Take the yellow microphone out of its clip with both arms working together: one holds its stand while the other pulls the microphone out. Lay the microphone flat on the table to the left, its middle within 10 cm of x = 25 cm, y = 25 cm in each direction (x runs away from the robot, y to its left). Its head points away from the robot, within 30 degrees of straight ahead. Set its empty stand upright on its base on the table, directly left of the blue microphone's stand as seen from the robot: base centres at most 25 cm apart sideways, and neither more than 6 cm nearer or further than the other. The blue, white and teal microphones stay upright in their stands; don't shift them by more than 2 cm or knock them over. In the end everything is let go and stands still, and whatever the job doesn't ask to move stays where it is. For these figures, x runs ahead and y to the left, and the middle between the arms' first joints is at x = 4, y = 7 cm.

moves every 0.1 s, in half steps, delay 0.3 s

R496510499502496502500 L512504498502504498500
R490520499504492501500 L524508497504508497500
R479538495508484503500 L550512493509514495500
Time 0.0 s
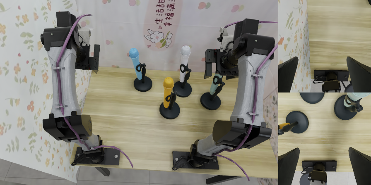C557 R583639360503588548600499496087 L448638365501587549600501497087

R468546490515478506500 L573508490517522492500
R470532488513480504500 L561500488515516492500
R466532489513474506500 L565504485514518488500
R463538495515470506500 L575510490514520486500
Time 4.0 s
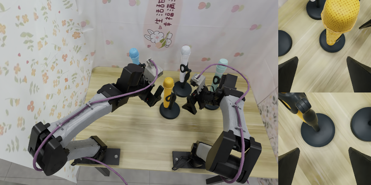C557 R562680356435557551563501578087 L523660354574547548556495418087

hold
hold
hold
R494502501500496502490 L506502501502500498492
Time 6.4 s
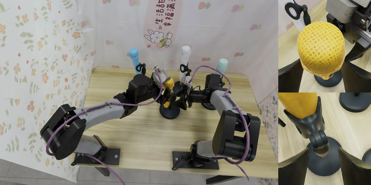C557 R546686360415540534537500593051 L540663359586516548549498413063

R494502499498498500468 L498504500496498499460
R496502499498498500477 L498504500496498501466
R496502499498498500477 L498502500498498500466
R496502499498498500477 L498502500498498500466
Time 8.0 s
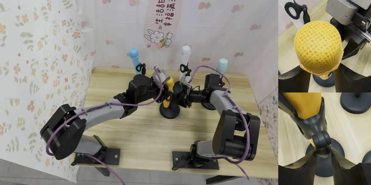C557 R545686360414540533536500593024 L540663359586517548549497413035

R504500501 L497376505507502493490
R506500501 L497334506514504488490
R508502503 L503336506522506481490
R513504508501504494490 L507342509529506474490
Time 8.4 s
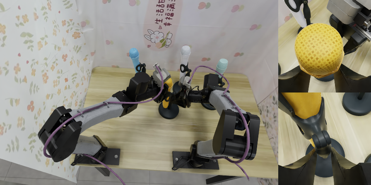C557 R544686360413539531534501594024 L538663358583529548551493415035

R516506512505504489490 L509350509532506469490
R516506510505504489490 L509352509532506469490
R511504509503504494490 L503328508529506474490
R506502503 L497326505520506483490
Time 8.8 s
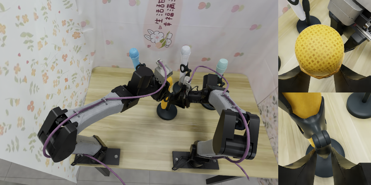C557 R543685359412537530534504594025 L537659357582533547552491415035

L486346500513502490490
L475374495507500493490
L458434492496494503490
L446476489487490508490
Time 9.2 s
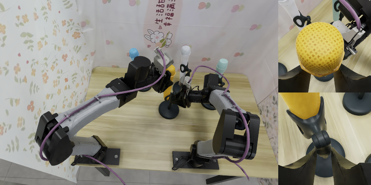C557 R544686360414539531535501594024 L537638358584524548551493414035

L441510484479486511490
L440520490481484511490
L449512497487486508490
L445518499487484510490
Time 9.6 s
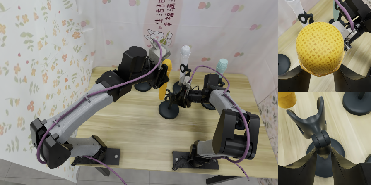C557 R544686360414539531535501594024 L529637355580536548555487418035

L441532498484482514490
L447532499486482514490
L445536499484482514490
L439548498480482517490
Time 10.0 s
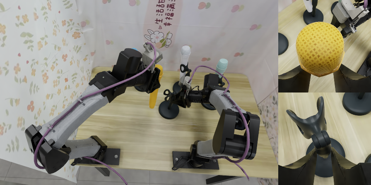C557 R544686360414539531535501594024 L520643351573549547562481424035

L443546500482484517490
L443552498482484517490
L441558494478484519490
L445554496480484517490
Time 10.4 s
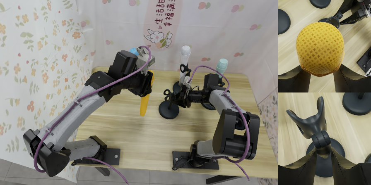C557 R544686360414539532535501594024 L512650349564561546570477433035

L445556499480484519490
L441564500475482522490
L450556503480486519490
L451560511477486521490
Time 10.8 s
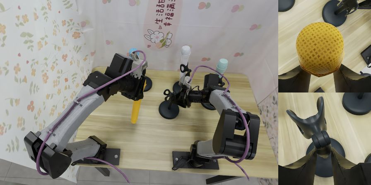C557 R544686360414539532535501594024 L504658347555572542577475442035

L447568511471484524490
L439578514466482529490
L439576514466482529490
L437576515464482529490
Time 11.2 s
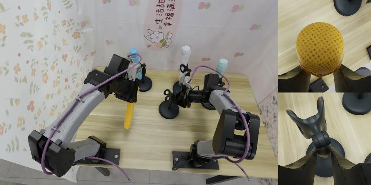C557 R544686360414539532535501594024 L496667346543583534585475454035

L435576515464482529490
L435574515466482529490
L435570515466484529490
L435570513466484529490
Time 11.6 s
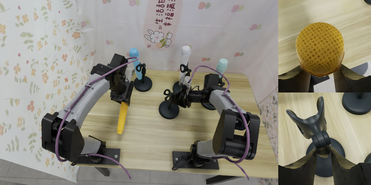C557 R544686360414540532535501594024 L486680348525596516594480472035

L433568513464484529490
L437566515468484529490
L442562518471486526490
L458540516482492519490
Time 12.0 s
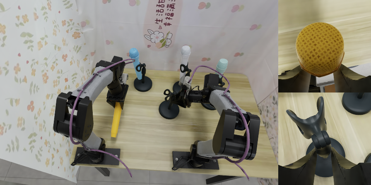C557 R545686360414540532535501594024 L478691348513599498598487484035

L466536515490494514490
L474536514493496511490
L473542512491496511490
L479534507493498509490
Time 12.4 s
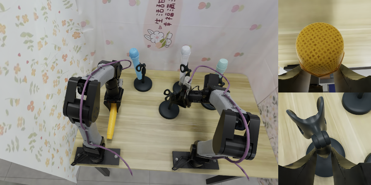C557 R545686360414540532535501594024 L472700349504599484600495492035

L482530502495500507490
L484530502
L483532496495500505490
L483532490493500505490
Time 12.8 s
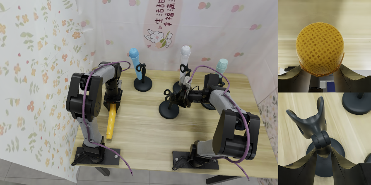C557 R545686360414540532535501594024 L471704351501598482600497494035

L482532488493500505490
L483532490495500505490
L482532488493500505490
L484526488493502505490
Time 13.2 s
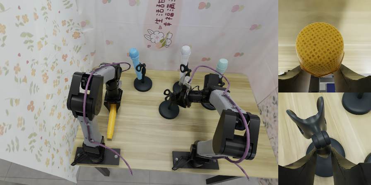C557 R545686360414540532535501594024 L471707352502599483600498494035

L484524490495502505490
L484520490495502505490
L484518490495502505490
L485516492495502505490
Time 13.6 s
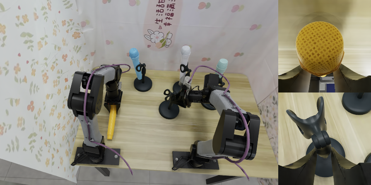C557 R545686360414540532535501594024 L471709352501599483600498495035

L485516492495502505490
L487512492495502505490
L489508495
L494502499
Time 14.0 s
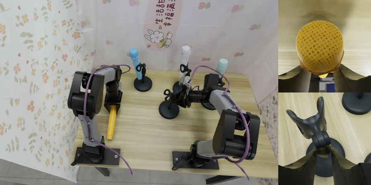C557 R545686360414540532535501594024 L470711351501598482600498495034

L494502499
L494502499
L494502499
L496502499
L496502499
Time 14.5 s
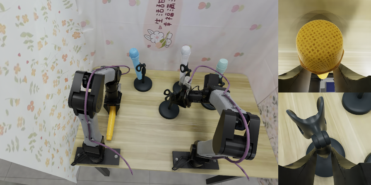C557 R545686360414540532535501594024 L470711350500598481600499495034

L496502499500500502533
L496502499500500502533
L498502498498500500527
L506496503
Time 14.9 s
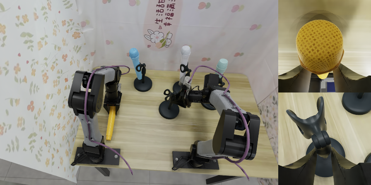C557 R545686360414540532535501594024 L469712350499598480600500494051

L508496503
L509494505
L509494505
L507482505
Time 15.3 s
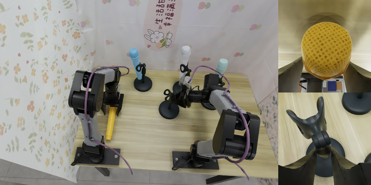C557 R545686360414540532535501594024 L468712350497598480600502494066

L507470507
L507442509506500497500
L506418513510500497500
L506430517514500496500
R500498500 L505426523520500495500
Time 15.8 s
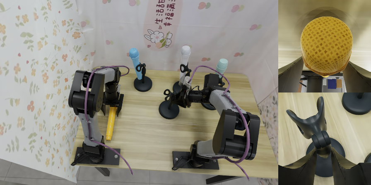C557 R545686360414540532535501594024 L468710348497597476600502494066

L502420516518500498500
R500496500 L502410516520500497500
R498486500 L497406523530500496505
R496474503 L493404521536500497505
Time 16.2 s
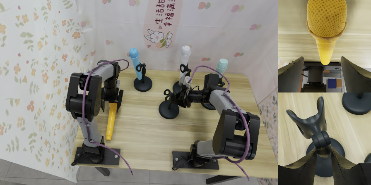C557 R545686360414540532535501594024 L468699349498598479600501494066

R497468505 L490412517534498497500
R477446509502506500490 L487402520540500498500
R458426516504510501490 L483394521546500500500
R434416519503514504490 L480392519548500499500
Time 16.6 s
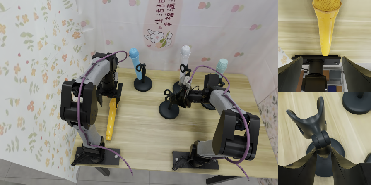C557 R545686359414541532536502593024 L467685351500600493600499494070

R415414514500514512490 L480398517546500500500
R410422508494516517490 L482412515538500501500
R410430506490518516490 L482418513535500503506
R411430510492520515490 L483418510535500503506
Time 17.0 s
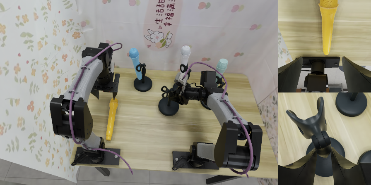C557 R538680363420544540542495591024 L465670354502599516600499495070

R409428515498522512490 L481416509536500501500
R434428517504518512490 L485432506529500502500
R434422521506518511490 L486432504529500502500
R424410531512518512490 L487430506531500502500
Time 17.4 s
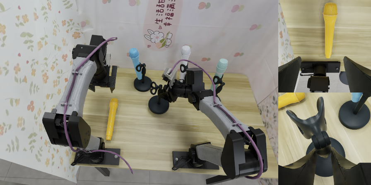C557 R524677364423546544550501587024 L463659357502595532600499495076

R406396537516520514490 L483418506535498501500
R422396537516516516490 L486430504530498500500
R425394541516518516490 L486430504530500500505
R417392544518520516490 L487428506532500500505
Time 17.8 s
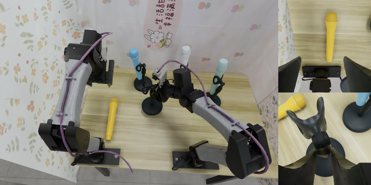C557 R513676364429550550559503581024 L461648358502589546600500495076

R401386544518520516490 L487416510536500501500
R420388537519516518490 L491428505530502500500
R424394547519520520490 L490426503532502500500
R417400554519524518490 L491422505534502499500
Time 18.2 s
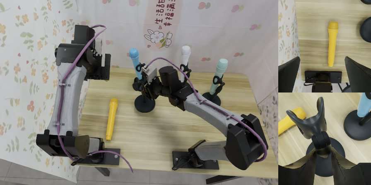C557 R503673367435551556566501575024 L459639360501582558600501497081

R405404560519526518490 L493412505538502499500
R406408567519528520490 L492406503540502498500
R413412575519532522490 L492406503540504498500
R416416582519534522490 L494408503538504497500
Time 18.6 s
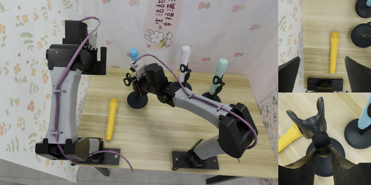C557 R493673372443552563573498568024 L456629362500572570600501498081

R436414561519524522490 L500432498528504498500
R436418561519524522490 L500434498528506498506
R431418568519526522490 L498428500530504498506
R418424578519530522490 L496414501536504499500
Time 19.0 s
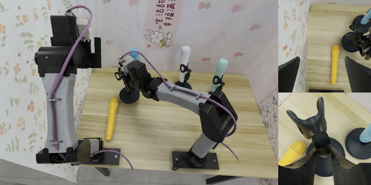C557 R485675381453552571582496557024 L454619363500560580600501499081

R432424560517524520490 L501430496528506498500
R436430559517524520490 L503436494526506498500
R432432566517526520490 L503434495526506498500
R425432573519528520490 L501430496528504500500
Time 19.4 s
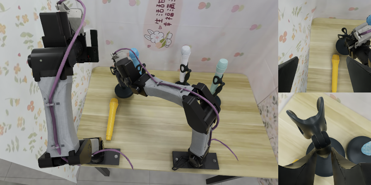C557 R478677390463550578589495546024 L452610365500549587600501499086

R430450564517526520490 L501436496526504500500
R437460555517524520490 L503448494522504499500
R451450539515518520490 L505462491516506500500
R459452528515512518490 L509470489512506500500
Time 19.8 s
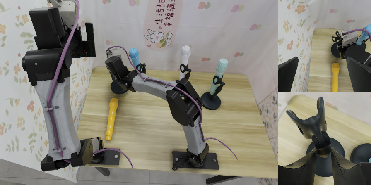C557 R471681399474549583594493534024 L451602366500539592600501499086

R466462517515506518490 L511474488510506501500
R465472513514504516490 L509474489510504501500
R469474508512500512490 L509474489510504501500
R474482502507500509490 L509474489510502501500
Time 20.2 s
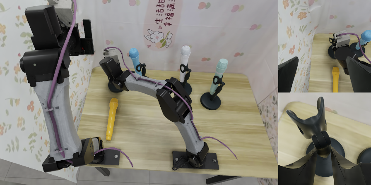C557 R468684403479546586596495526025 L451600367501536593600500499086

R476488499507498509490 L507480489508502501500
R478494499507498509490 L505488491
R478500499505498507490 L504496497
R479504497
